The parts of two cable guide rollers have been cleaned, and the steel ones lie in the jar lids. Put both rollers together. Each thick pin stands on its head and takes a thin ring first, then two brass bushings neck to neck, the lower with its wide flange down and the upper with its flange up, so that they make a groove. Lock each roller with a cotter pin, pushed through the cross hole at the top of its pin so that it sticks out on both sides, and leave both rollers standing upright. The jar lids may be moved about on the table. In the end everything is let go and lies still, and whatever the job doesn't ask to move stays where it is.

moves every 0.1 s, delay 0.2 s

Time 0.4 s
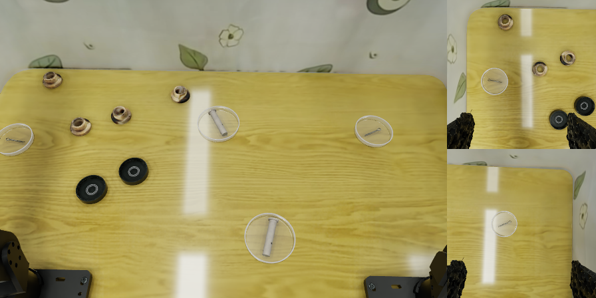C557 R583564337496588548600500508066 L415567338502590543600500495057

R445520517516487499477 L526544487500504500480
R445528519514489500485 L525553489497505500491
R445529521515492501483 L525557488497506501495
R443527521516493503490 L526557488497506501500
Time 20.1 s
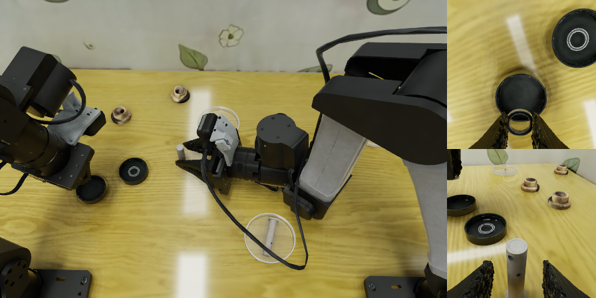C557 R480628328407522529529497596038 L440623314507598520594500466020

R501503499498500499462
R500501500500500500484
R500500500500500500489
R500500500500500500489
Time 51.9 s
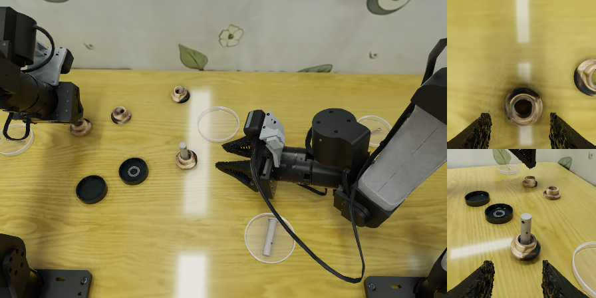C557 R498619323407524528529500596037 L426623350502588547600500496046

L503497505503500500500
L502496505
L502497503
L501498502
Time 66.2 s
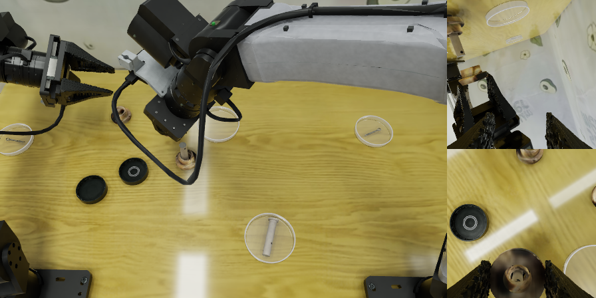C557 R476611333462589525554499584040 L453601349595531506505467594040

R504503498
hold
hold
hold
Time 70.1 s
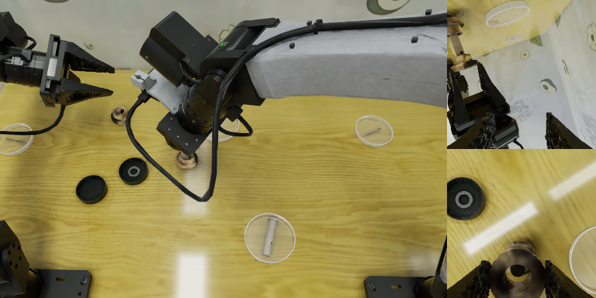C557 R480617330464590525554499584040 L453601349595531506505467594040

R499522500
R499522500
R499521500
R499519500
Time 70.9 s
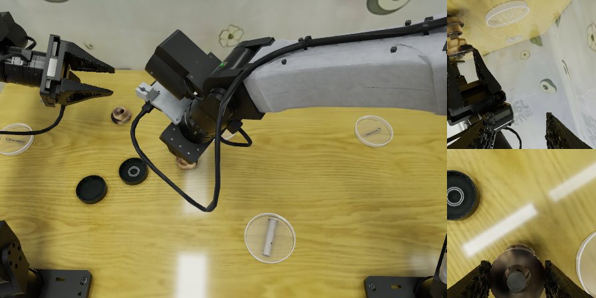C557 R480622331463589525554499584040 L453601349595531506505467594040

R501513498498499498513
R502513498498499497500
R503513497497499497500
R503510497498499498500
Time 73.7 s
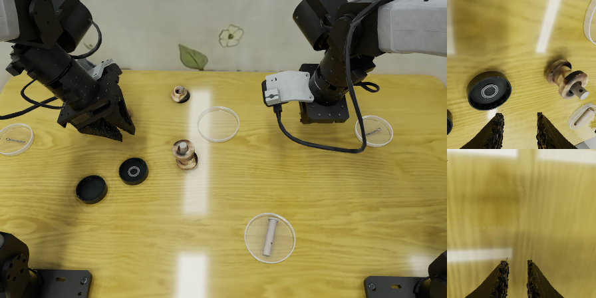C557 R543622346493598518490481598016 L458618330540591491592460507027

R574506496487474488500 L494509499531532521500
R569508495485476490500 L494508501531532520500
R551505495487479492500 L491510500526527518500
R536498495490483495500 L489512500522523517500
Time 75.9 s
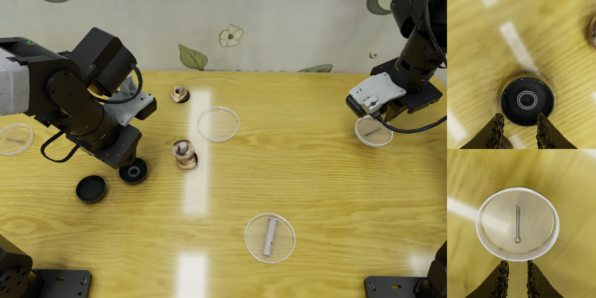C557 R576625348504600502456500590016 L457625325511598518585500448027

R503524501 L504519498
R503527501 L505519499
R503525502 L505519500
R502517504 L505513502
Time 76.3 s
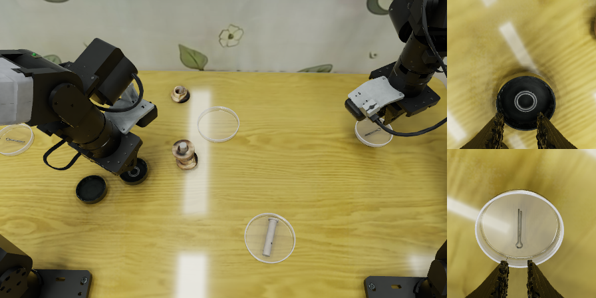C557 R577630347505600500456502590016 L457630323511598518585500447027

R502512505503501501500 L504508502
R502509504 L503505502
R501508502 L501505501
R500508502 L500505500498498501500
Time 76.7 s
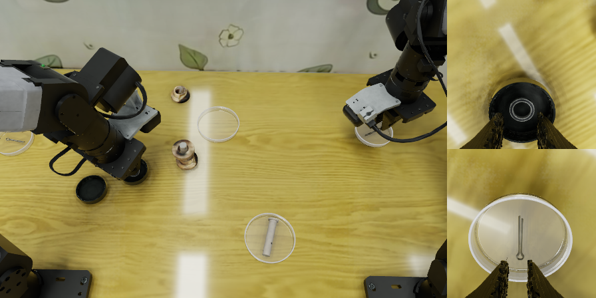C557 R577631348505600501457501590016 L458631324512597519584500446027

R500508501 L500506499498498501500
R500509501 L500506499
R500509501 L501506500
R500508501 L500507500
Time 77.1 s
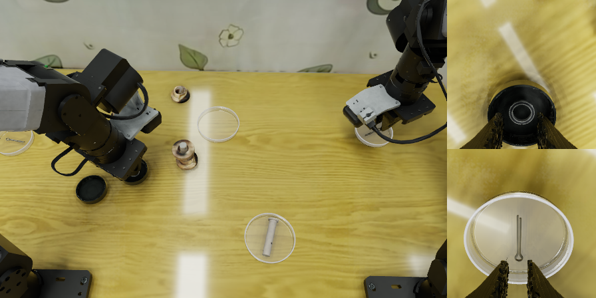C557 R577633348505600502457500590016 L458632324511598518585500447027

R500508501 L500508499
R500505501 L500508499
R500503501 L500508500
R500502500 L500505501
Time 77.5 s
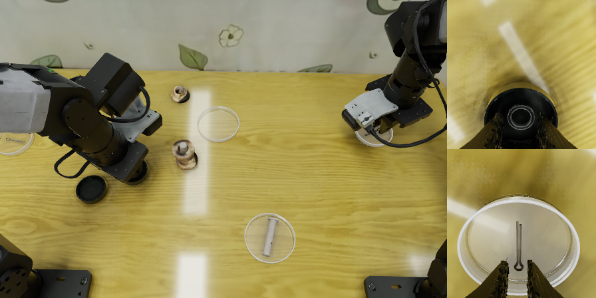C557 R577635348505600503457500590016 L458634324511598518585500448027

R500502500 L500503501
R500502500 L500502500
R500502500 L499502499
R500502500 L499502499
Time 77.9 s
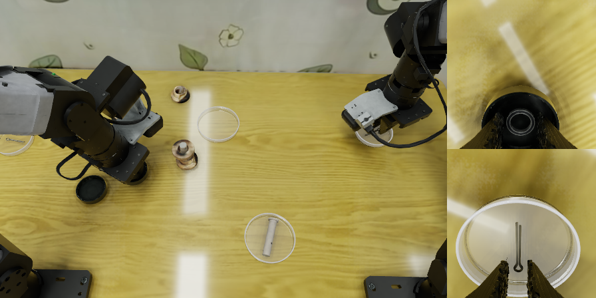C557 R577635348505600503457500590016 L458635324511598518585500448027

R500502500 L499502499
R500502500 L499502499
R500502500 L499502499
R500502499 L499502499
R500502499 L499502499
R500502499 L499502499
R500502499 L499502499
R500502499 L499502499
R500502499499500500484 L499502499499500500473
R500502499499500500484 L499502499499500500473
R500502499499500500495 L499502497499500500480
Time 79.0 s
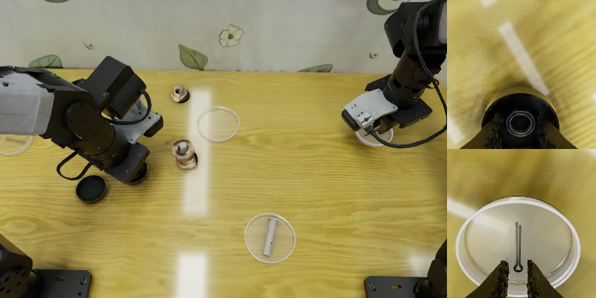C557 R578635348505600503457499590005 L458635324511597519585500448020

R500502498 L500502497499500500480
R500502498 L499502497498500500480
R500502498 L499502497
R500502498 L499502497
R500502499 L500502497
R500502499 L500502497
R500496498 L500495497
R500490498 L500489497
R500477498 L499475497
R500465498 L499461499
R485457493499506500496 L485450505500493499490
R470452490501511501496 L471443512502486498490
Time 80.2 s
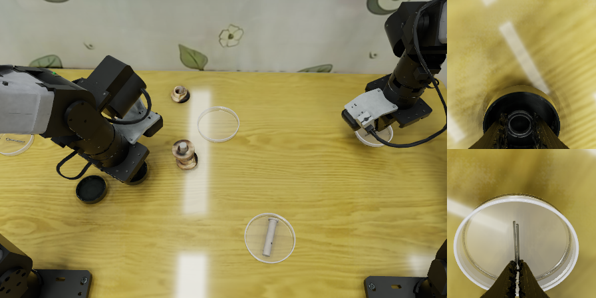C557 R578634348505600502457500590005 L457633323510598517585500448020

R451456482502517501496 L451446515501478499490
R437459477502522502496 L442451515499474499490
R433464475502527502496 L443456513499475500490
R433467474502530502496 L447458511499478499490
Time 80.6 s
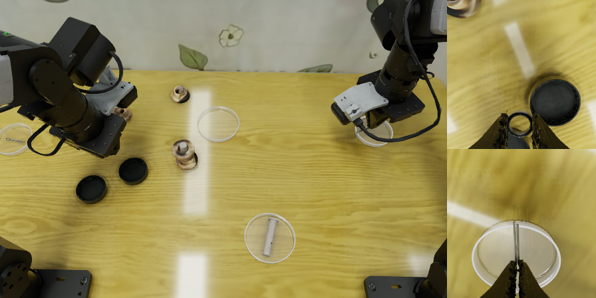C557 R566628345505600500464501593005 L445620330506598521595501468020

R433467474502532502496 L462464506500485499490
R432465476503533503496 L474470503501490499490
R432466476503534503496 L489478498500497499490
R433469474501535503496 L496482498
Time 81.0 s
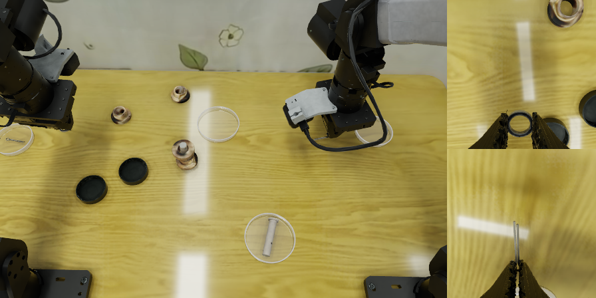C557 R545625337506600500485501599005 L430613335501598521600501491020

R433473472499536502496 L499483499
R434477470498537501496 L500484500
R434478469497538500496 L500484501
R435477468498539500496 L500484502
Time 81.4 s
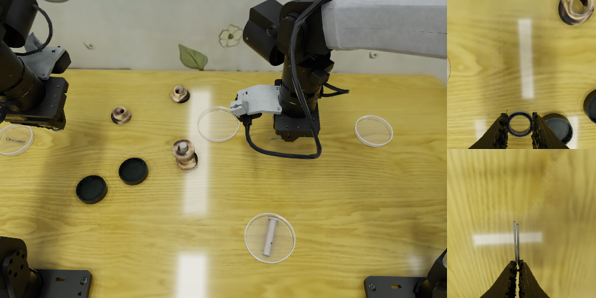C557 R523621331505600501512498599005 L429612334500598519600501493020

R437477469498540500496 L500486501
R440477469498540500496 L501491500
R454486477498533499496 L502494498
R468495485497525499496 L502496499
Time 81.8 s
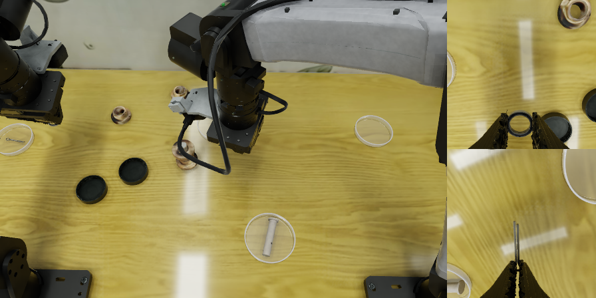C557 R500619324505600500543498590005 L428610335500598520600501492020

R484500491497517499496 L502497501
R490499495498511499496 L501499501
R493491496499507501496
R492485496500504502496
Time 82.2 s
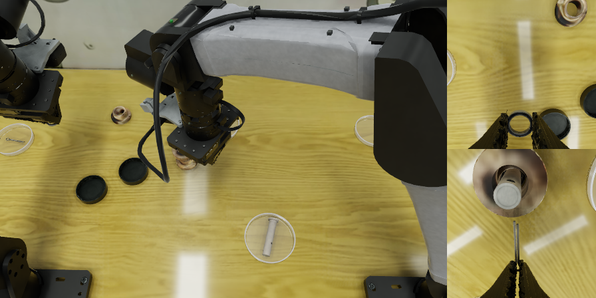C557 R493625322508600497559498581005 L429608334502598521600500491020

R493482496500503503496
R492482496500502503496
R493482496500502503496
R493482496500502503496
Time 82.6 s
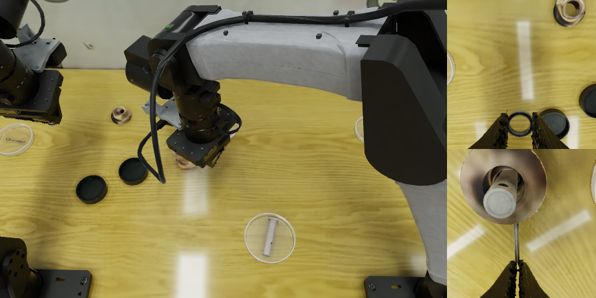C557 R493625322509600497560497580005 L429608334502598521600500491020

R495485495500502503496
R497489494
R500492494
R500492497
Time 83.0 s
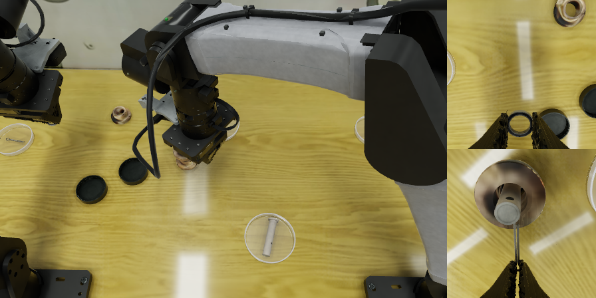C557 R491623322507600496562499579005 L429608334502598521600500491020

R500492499
R500492501
R499493501
R499493501
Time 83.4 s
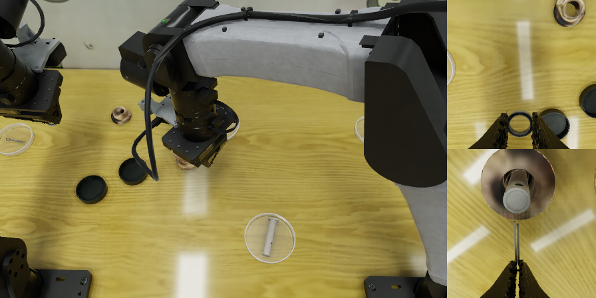C557 R492623321507600495562499579005 L429608334502598521600500491020

R499496501
hold
hold
hold
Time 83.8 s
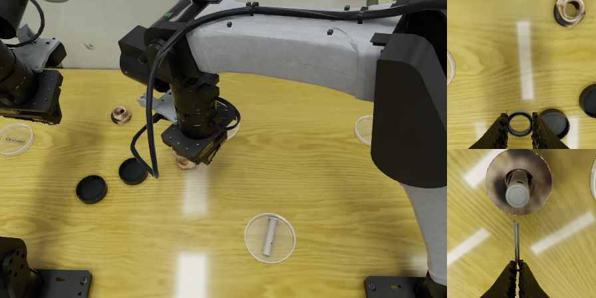C557 R491621321506600497562499579005 L429608334502598521600500491020

hold
R499501499500504500496
R498501498500508500496
R496501496500513500496
R495501494500517500496
R494501493500518500496
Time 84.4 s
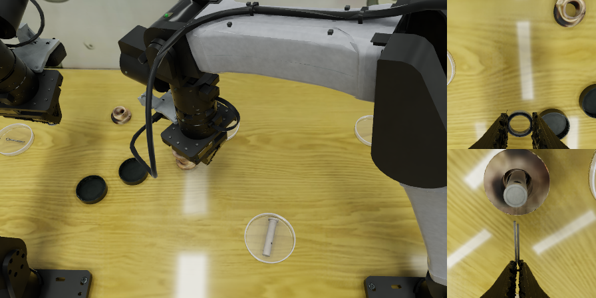C557 R491621321506600496566499575005 L429608334502598521600500491020

R495501494500518500496
R496501496500513500496
R497501498500508500496
R497502501500504500496
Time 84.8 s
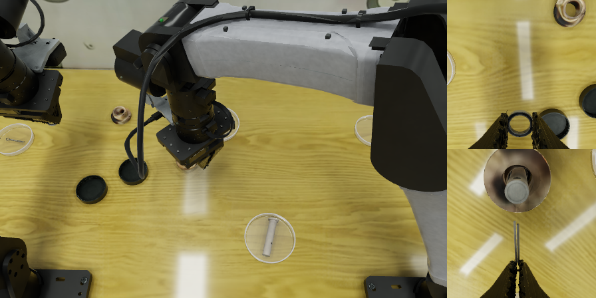C557 R490621319505600496577499564005 L429608334502598521600500491020

R497503502
R496504503
R497506503
R497506503
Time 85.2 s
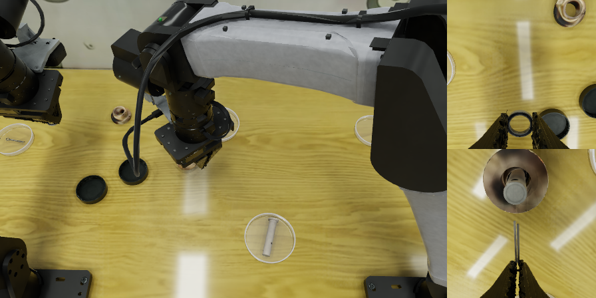C557 R489620319504600496579499562005 L429608334502598521600500491020

R499508502
R500509501
R501510500
R501510500
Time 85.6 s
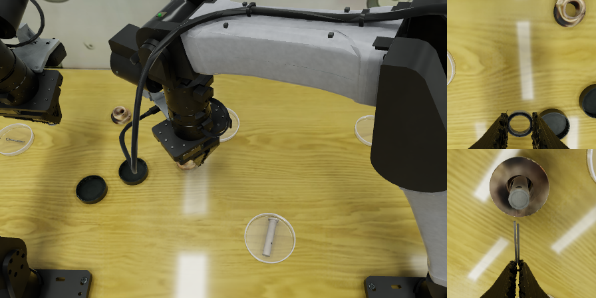C557 R488619320503600497579499562005 L429608334502598521600500491020

R501510501
R501510500
R502509500
R502506500
R501503500
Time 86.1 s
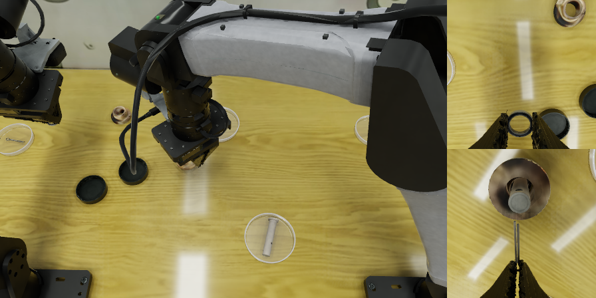C557 R488621320504600496579499561005 L429608334502598521600500491020

hold
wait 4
R500500500500503500496
R500500500500506500496
R499500501501504500496
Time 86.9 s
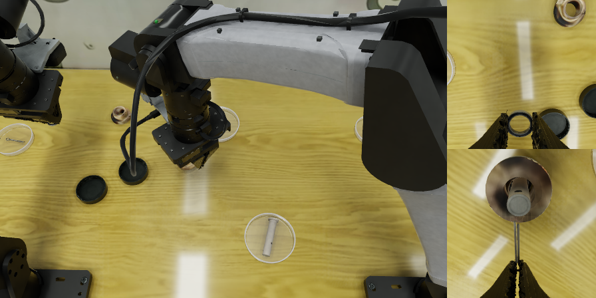C557 R488621319505600496579499561005 L429608334502598521600500491020

R498501503
R497501504502500501496
R496500505503500502496
R496499505503500502496
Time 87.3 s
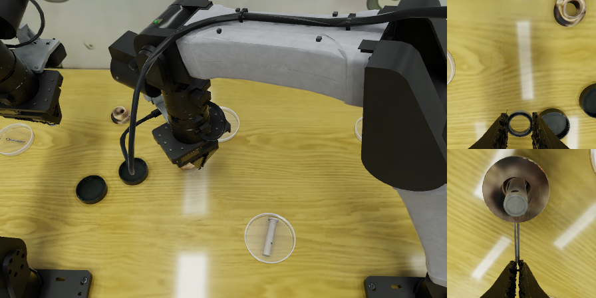C557 R489622319505600496581498558005 L429609334502598521600500491020

R496499505503500502496
R496499505503500502496
R496500505503500502496
R496501505
R496502505502499501496
R497503503
R498503503
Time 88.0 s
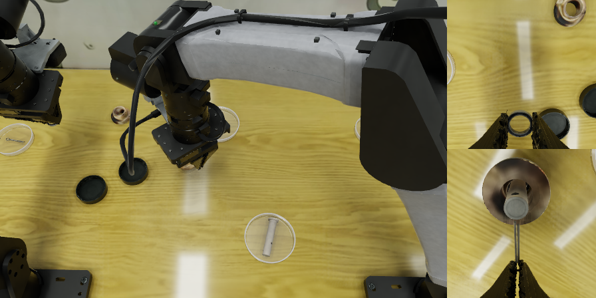C557 R488622320505600496581499558005 L429609334502598521600500491020

R498503503
R498503503
R497501503501503501496
R497500503502507501496
R497500503502507501496
R497500503502505501496
R498500503502495501496
R498500503501486501496
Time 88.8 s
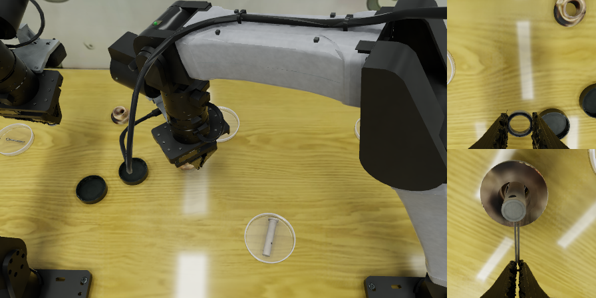C557 R488622320504600496584498554005 L429609334502598521600500491020

R498500503501486501496
R498500504501489501496
R498500503502499501496
R497500503502506501496
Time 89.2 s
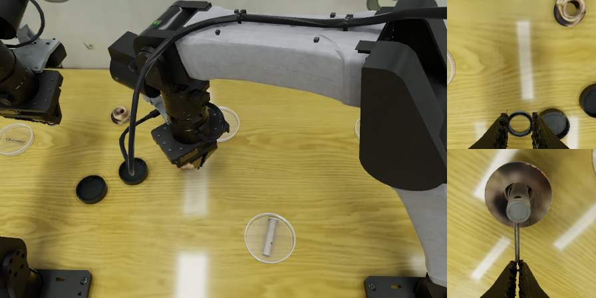C557 R488622320504600496580499561005 L429609334502598521600500491020

R497500503502505501496
R498500504502502501496
R498500504
R498500503
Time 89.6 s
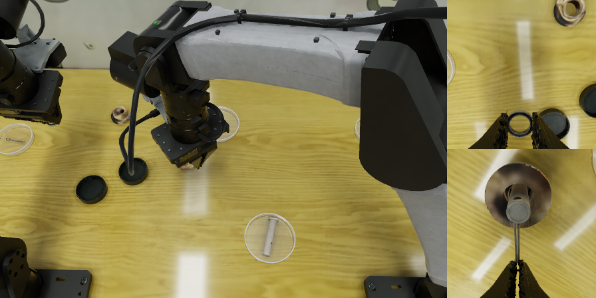C557 R488622320504600496581499558005 L429609334502598521600500491020

R498500503
R498500503
R499500503
R499500502
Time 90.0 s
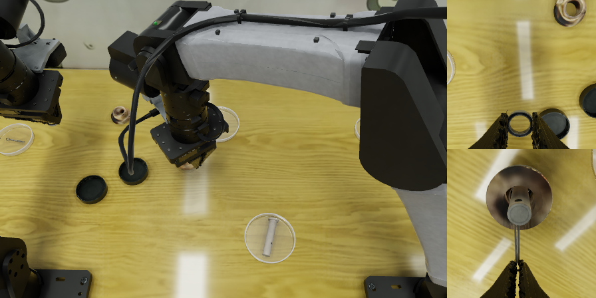C557 R487622320503600497581499558005 L429609334502598521600500491020

R500500502
hold
hold
hold
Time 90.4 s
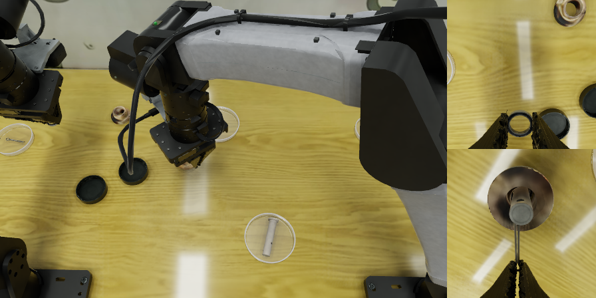C557 R487622321503600497581499558005 L429609334502598521600500491020

hold
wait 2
R500501500500507500496
R500501499500514500496
R500501499500513500496
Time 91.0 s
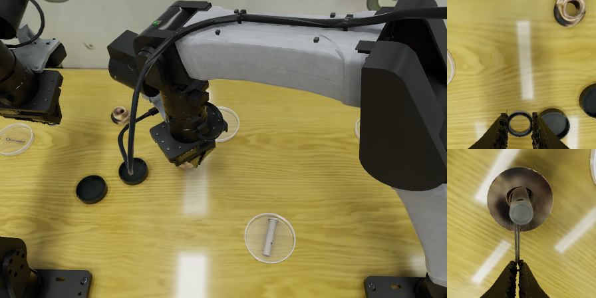C557 R487622321503600498582499558005 L429609334502598521600500491020

R501501499499510499496
R501501499499498499496
R501501499499488500496
R501501499499488500496
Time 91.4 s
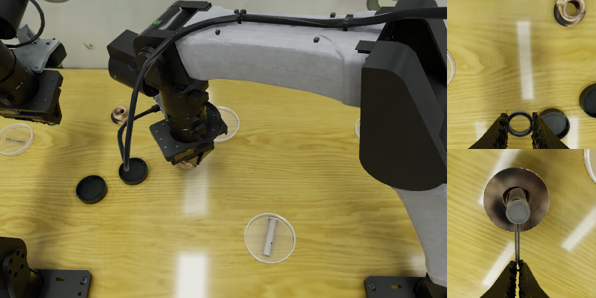C557 R487622321503600498586499550005 L429609334502598521600500491020

R501501499499491500496
R501501499499500499496
R500501498499507499496
R500501498499506499496
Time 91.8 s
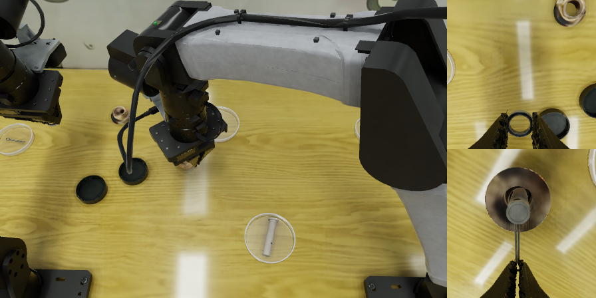C557 R487622321503600498582499557005 L429609334502598521600500491020

R500501499499503500496
hold
hold
R500501498
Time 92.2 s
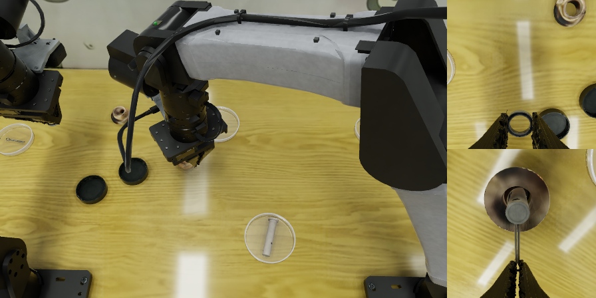C557 R487622321503600498584499554005 L429609334502598521600500491020

R500501498
R500501499
R500501499
R500501499
R500501498
R500501498
R500501498
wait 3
R503500496498502499496
R506499493497503498496
R506499494497503498496
R506499494497502498496
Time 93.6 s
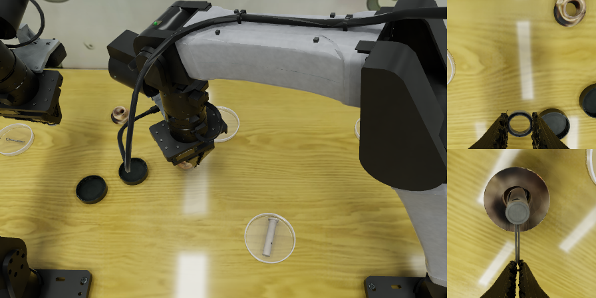C557 R487622321503600498585499553005 L429609334502598521600500491020

R506499494497501498496
R506499494498500498496
R506498494498500498496
R506496495
